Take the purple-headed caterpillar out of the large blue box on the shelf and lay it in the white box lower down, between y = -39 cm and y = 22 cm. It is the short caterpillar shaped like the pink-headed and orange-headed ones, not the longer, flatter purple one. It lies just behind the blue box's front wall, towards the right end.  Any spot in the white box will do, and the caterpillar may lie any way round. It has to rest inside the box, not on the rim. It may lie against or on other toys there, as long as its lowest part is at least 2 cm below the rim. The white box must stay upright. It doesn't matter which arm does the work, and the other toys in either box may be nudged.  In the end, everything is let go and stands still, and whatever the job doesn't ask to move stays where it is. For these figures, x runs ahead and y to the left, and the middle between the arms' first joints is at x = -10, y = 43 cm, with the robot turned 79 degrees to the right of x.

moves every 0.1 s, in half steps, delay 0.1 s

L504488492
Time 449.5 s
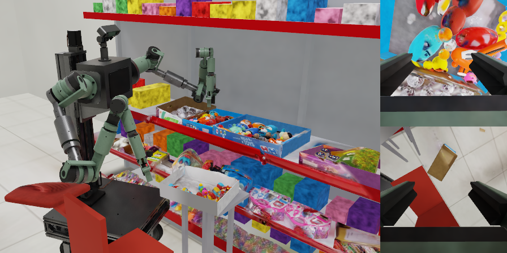C520 R453676576529595489528481406076e395662564 L529662787502600495467495406077e516639831

R495500496 L510478486
R495500496 L521464463499498498500e528444498
L530452445498498497500e535426495
L544456420496496491493
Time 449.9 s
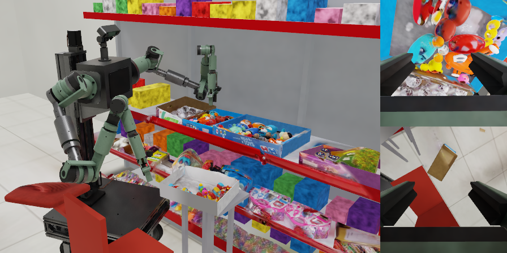C520 R453676576529595489528481406076e395662564 L533655779503600494467495406077e520632827

L555468398492494486493
L559486388489494484489e513470449
L562500386486494480494e508482455
L562504386488492479492
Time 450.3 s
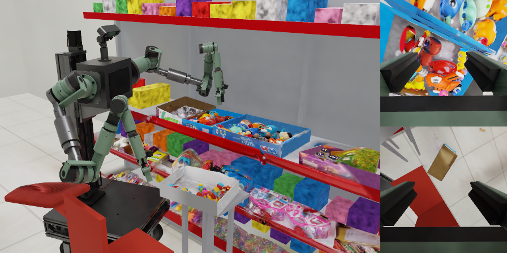C520 R453676576529595489528481406076e395662564 L546651755516598486470491405065e524625816

L561506384489492481495
L562506386489494481491
L562506386488492479495
L562506386488492479491
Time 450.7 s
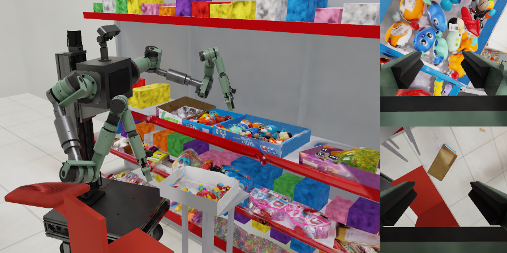C520 R453676576529595489528481406076e395662564 L559652729532592479473487404055e523624804

L562506386487494482495
L562508386487494482492
L563512388489492481495
L566526395491494484493
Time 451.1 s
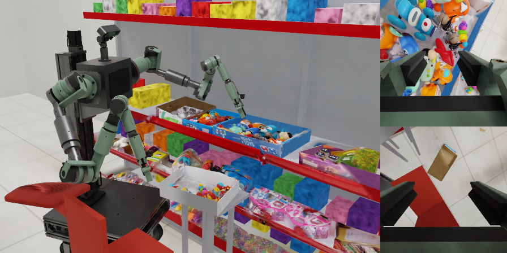C520 R453676576529595489528481406076e395662564 L573653704546584472476482405045e520624791

L566536403493496490500
L558540423497496495500
L551542437498498497500
L539534461
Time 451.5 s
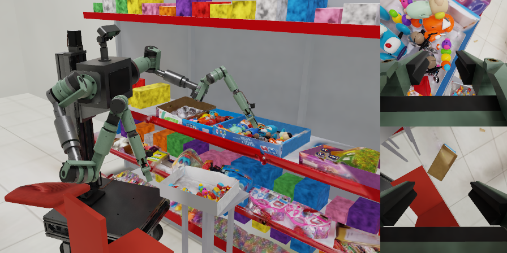C520 R453676576529595489528481406076e395662564 L585662685551581470476480405041e517622779

L524524478
L514512492
L506504501
L503502505
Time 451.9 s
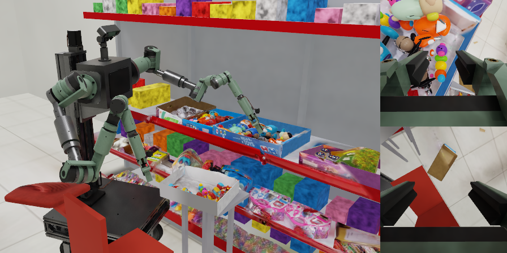C520 R453676576529595489528481406076e395662564 L588664682552580470476480405041e515621774

L502502503
L503504505
L502502503
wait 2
L510514500
L520526501
L528538498501502502500
L533546494
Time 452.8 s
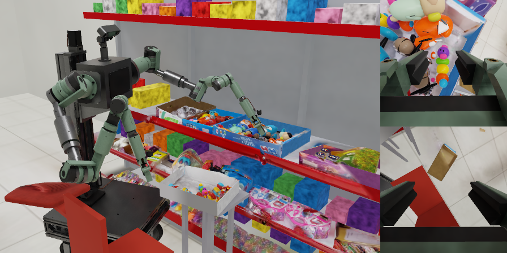C520 R453676576529595489528481406076e395662564 L593669682551581470476480405041e514621773

L528542491
L521538488
L511524492500502500522
L503514498500502500522
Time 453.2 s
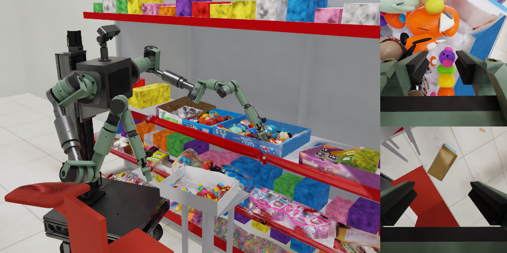C520 R453676576529595489528481406076e395662564 L597677681550581470476480405047e512622770

L500512500500500500516
L501512502
L504514499
L505516497
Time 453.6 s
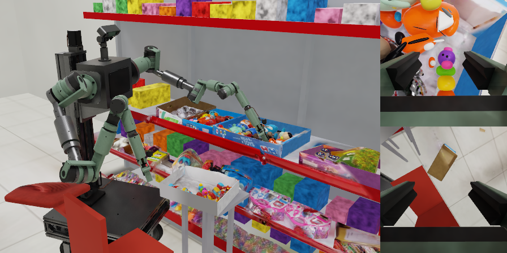C520 R453676576529595489528481406076e395662564 L598679680551581470475480405063e512622769

L507514495
L507514495
L502508496500500500495
L499502498500500500495
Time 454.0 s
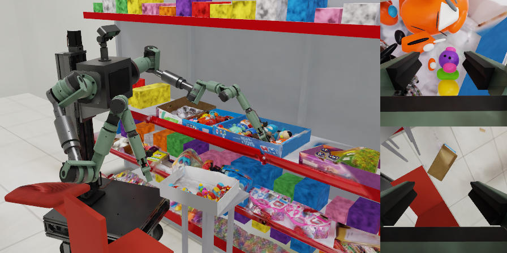C520 R453676576529595489528481406076e395662564 L599682679551581470475480405062e511622767

L500500500500500500495
L500500500500500500492
L500500500500500500492
L500500500500500500492
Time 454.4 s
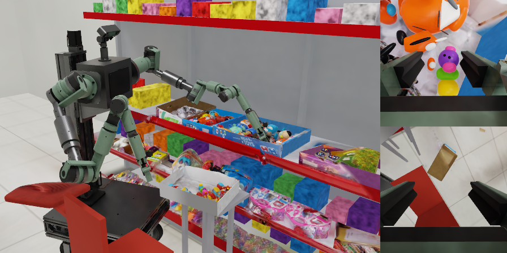C520 R453676576529595489528481406076e395662564 L599682679551581470475480405050e511622767

L500500500500500500492
L500500500500500500492
L500500500500500500492
L500500500500500500495
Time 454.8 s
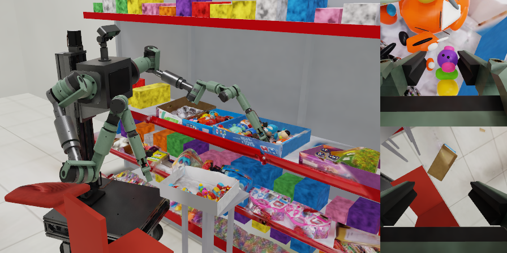C520 R453676576529595489528481406076e395662564 L599682679551581470475480405046e511622767

L500500500500500500495
L500500500500500500506
hold
hold
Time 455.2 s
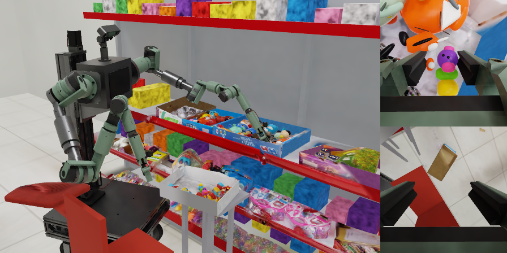C520 R453676576529595489528481406076e395662564 L599682679551581470475480405046e511622768

hold
L493488505
L485476510
L482460513
L485446513
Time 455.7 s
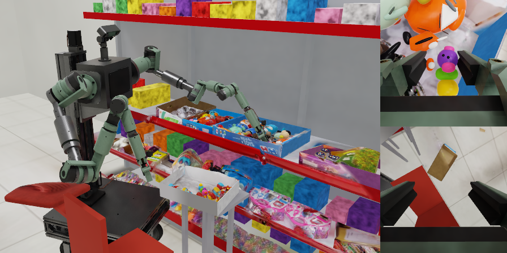C520 R453676576529595489528481406076e395662564 L596678681551581470475481405046e513622770

L488428511
L490414510
L492432506
L495456506
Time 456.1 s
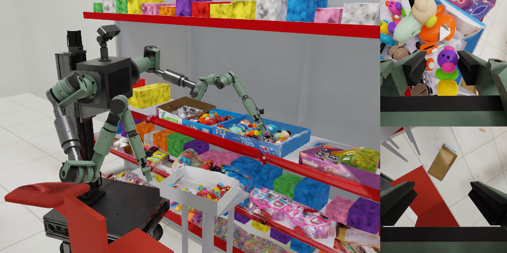C520 R453676576529595489528481406076e395662564 L593661682551580469474480405046e516618773

L496480505
L500494500
hold
hold
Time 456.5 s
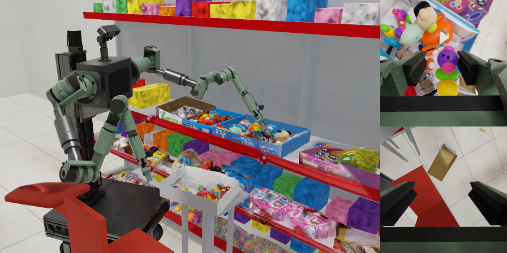C520 R453676576529595489528481406076e395662564 L593660683551581470475480405046e516616773

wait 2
L495496493499500498500e499500498
L483486473497502492500e499496496
L463476448496504488500e497492492
L439472423494508485500e495488486
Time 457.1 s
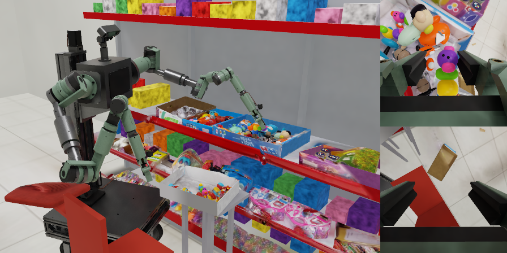C520 R453676576529595489528481406076e395662564 L589657678554578468474480406046e516615773

L410478407492512481500e495486486
L380498401493518483500e494486485
L353526405495522486500e493486483
L329560420497524492500e492486481
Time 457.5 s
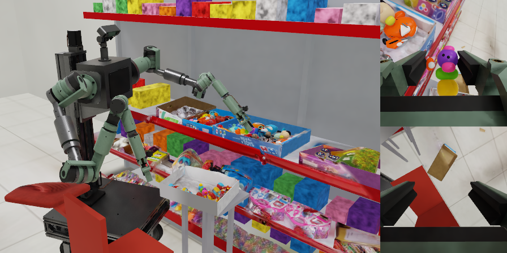C520 R453676576529595489528481406076e395662564 L564656657559568457461477411046e515613769

L314594447499526498500e492488481
L314618481503524505500e491492484
L322634515510522508500e490494482
L340640544512520511500e490494482
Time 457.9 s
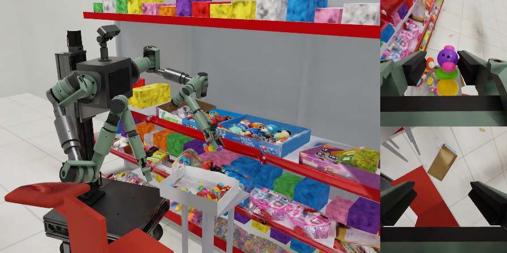C520 R453676576529595489528481406076e395662564 L524680651548571448447477419046e513610766

L364632564515516514500e494494487
L393610570515510511500e494498487
L426582562511506509500e494500492
L457548540507504507500e498498497
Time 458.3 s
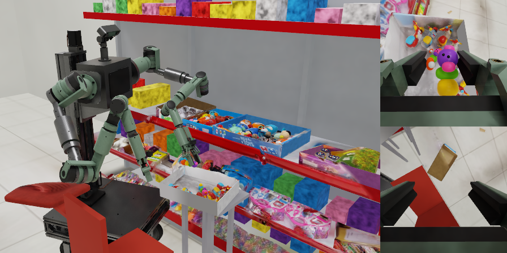C520 R453676576529595489528481406076e395662564 L499705665537580452442480421046e512610763

L486516515e499498498
hold
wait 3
L501514502
L502528503
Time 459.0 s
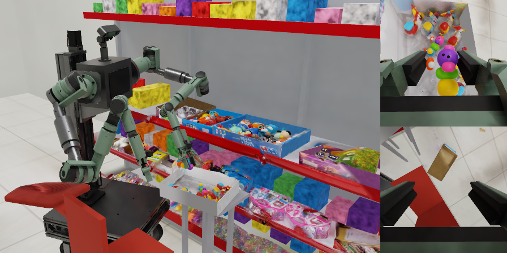C520 R453676576529595489528481406076e395662564 L497707666536580452441480422046e511611763

L502554506
L503576508
L502584506
L500582503
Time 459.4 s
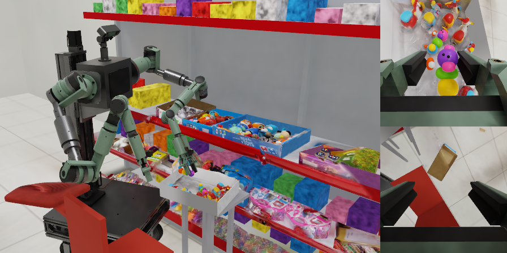C520 R453676576529595489528481406076e395662564 L499722668536580453442480421046e509619764

L497564502
L497544502
L498532501
L498526501
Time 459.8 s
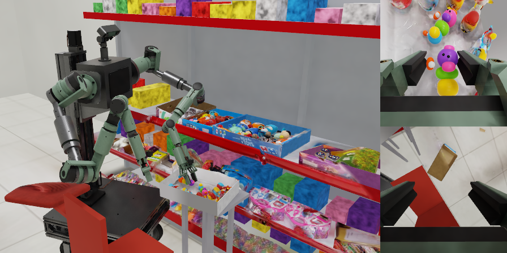C520 R453676576529595489528481406076e395662564 L499732668536581453442480421046e507627764

L499514498
hold
hold
hold
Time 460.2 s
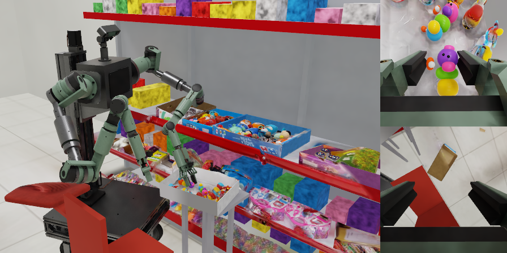C520 R453676576529595489528481406076e395662564 L498734668536581453442480421046e506628764

L500500500500500497520
L500500500500500497520
L498500501500500500516
hold
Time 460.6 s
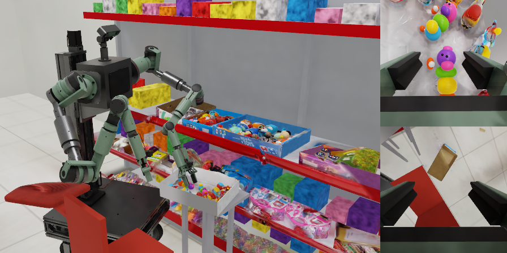C520 R453676576529595489528481406076e395662564 L498734668536581453441480421065e505629764

hold
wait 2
L496490505
L492480510
L489460515
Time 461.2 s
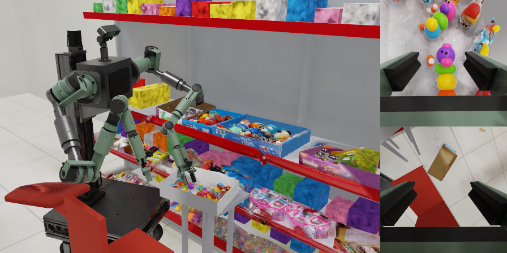C520 R453676576529595489528481406076e395662564 L496733669536581453441481422065e507627764

L485442520
L490420514
L497406510
L499412506
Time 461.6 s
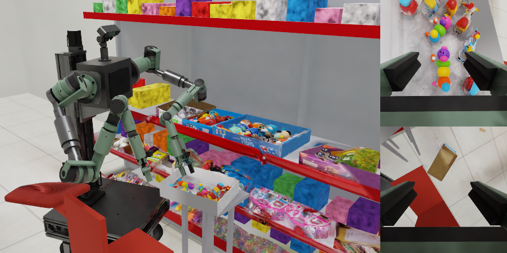C520 R453676576529595489528481406076e395662564 L494717672536581453441480422065e510619765

L498426504
L500448503
L500466503
L500484500
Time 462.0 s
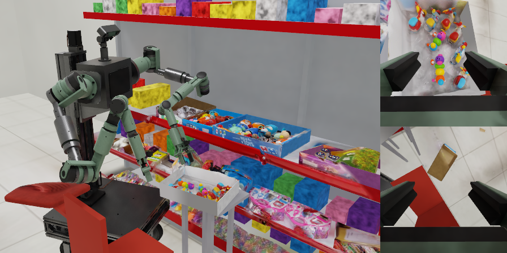C520 R453676576529595489528481406076e395662564 L493704673536580453441480422065e513610765

hold
hold
hold
hold
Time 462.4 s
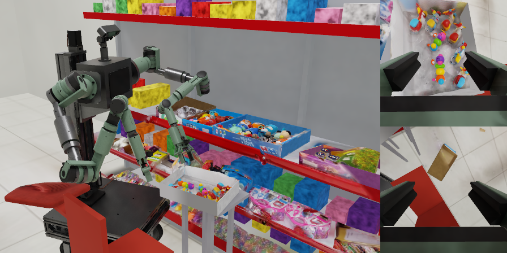C520 R453676576529595489528481406076e395662564 L493704673536581453441480422065e513609765

hold
hold
hold
hold
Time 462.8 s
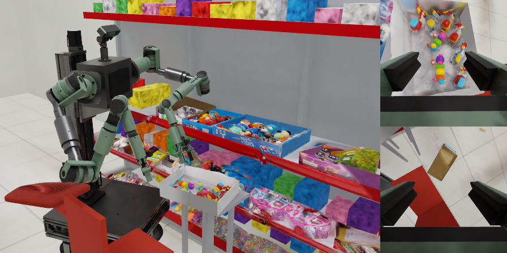C520 R453676576529595489528481406076e395662564 L493704673536581453441480422065e513609765

hold
hold
hold
hold
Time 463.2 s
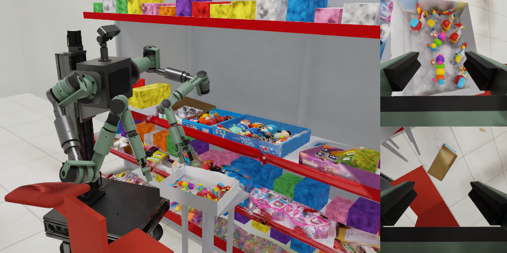C520 R453676576529595489528481406076e395662564 L493704673536581453441480422065e513609765

hold
hold
hold
hold
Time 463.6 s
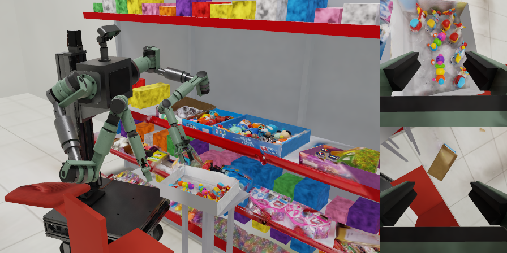C520 R453676576529595489528481406076e395662564 L493704673536581453441480422065e513609765

done
